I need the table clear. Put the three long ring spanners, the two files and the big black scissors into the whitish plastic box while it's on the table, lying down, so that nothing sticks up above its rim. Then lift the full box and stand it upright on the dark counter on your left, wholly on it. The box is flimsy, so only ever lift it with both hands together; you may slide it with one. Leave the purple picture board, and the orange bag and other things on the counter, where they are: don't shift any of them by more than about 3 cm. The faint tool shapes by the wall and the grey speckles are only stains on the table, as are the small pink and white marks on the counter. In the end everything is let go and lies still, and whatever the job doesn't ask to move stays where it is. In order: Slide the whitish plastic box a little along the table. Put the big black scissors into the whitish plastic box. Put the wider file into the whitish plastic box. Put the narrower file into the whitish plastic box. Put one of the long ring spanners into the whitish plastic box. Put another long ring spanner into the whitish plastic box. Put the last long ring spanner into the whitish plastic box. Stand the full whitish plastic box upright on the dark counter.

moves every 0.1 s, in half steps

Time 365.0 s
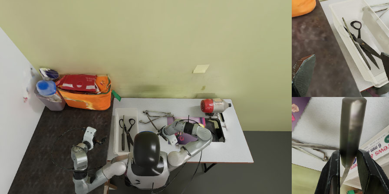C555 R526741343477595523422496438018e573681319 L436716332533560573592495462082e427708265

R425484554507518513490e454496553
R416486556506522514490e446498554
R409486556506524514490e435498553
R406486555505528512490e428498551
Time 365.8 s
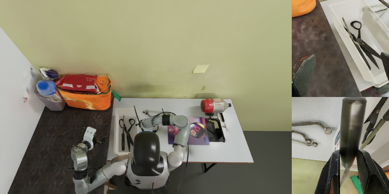C555 R495741356475592531410490458018e549682336 L436716332533560573592495462082e427708265

R421506518501538498490e406508513
R432508508501538496490e409508503
R441512501502538494490e414508494
R452514493502538492490e422510488
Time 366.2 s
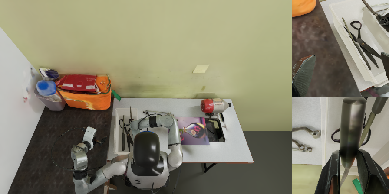C555 R480745354486593533403493478018e530685337 L436716332533560573592495462082e427708265

R460516488502534492490e428512484
R469512486502532492490e439510481
R477510487502528492490e447508482
R485508489502524492490e457508483
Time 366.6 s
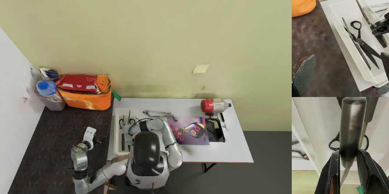C555 R473749349496594533400498494018e518687334 L436716332533560573592495462082e427708265

R491504495504518495490e471506487
R496500501505512497490e482502490
R500496506505508497490e493498496
R501494509504504499490
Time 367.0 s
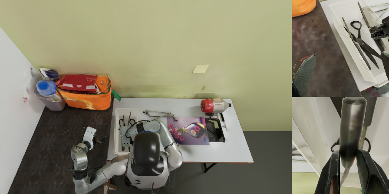C555 R472750347500594533400501500018e515688332 L436716332533560573592495462082e427708265

R501494509
R500494508
R500494508
R500494506
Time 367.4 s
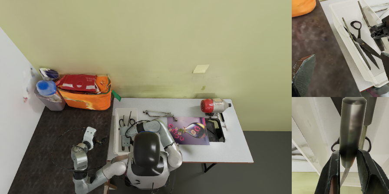C555 R472750348501594534400501501018e515688332 L436716332533560573592495462082e427708265

R501496504
R501496504
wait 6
R500512500
R500524500
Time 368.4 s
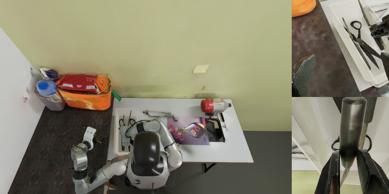C555 R473750348501594535400501501018e515688332 L436716332533560573592495462082e427708265

R500534500
R498538499
R499526502
R499526502
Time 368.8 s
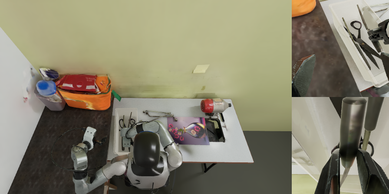C555 R473755348501594535400501500018e514691332 L436716332533560573592495462082e427708265

R499528502
R499536502
R499536502
R499526502
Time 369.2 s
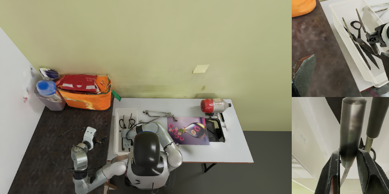C555 R473761348501594535400501501018e513695332 L436716332533560573592495462082e427708265

R499524502
R499530502
R498536499
R499536502
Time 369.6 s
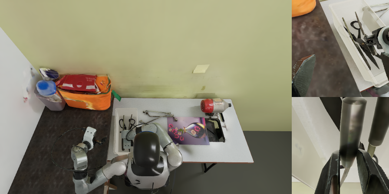C555 R473765348501594535400501501018e512698332 L436716332533560573592495462082e427708265

R499526502
R500524500
R499526497
R501524498
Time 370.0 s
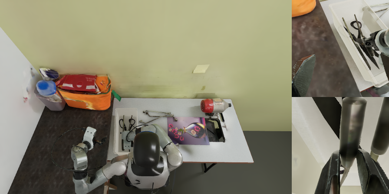C555 R473769348501594535400501501018e512701331 L436716332533560573592495462082e427708265

R500518500
R501510498501498498514
R499508496501498498512
R499506496501498498509
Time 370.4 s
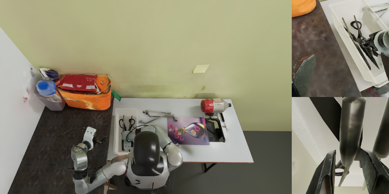C555 R473771349501593536400501501029e511702331 L436716332533560573592495462082e427708265

R499504496
R499504497
R499504496
R501458498
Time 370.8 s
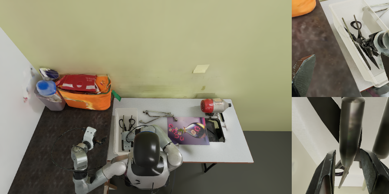C555 R473770349501593536400501500029e512701331 L436716332533560573592495462082e427708265

R503410497
R516384490
R529390480491500501500
R552400474491498501494
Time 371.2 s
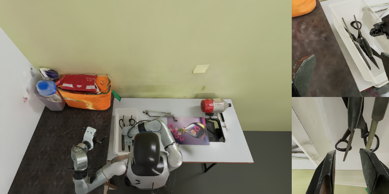C555 R476753351502592538400501501029e516689333 L436716332533560573592495462082e427708265

R568406475494498500494
R548444475494496498500
R518480476494496498500
R497500482496496501500
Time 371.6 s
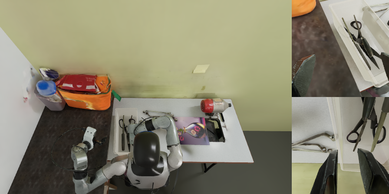C555 R485741349502593537400502501023e526680334 L436716332533560573592495462082e427708265

R496498492
R497498495
R499496497
R499498497
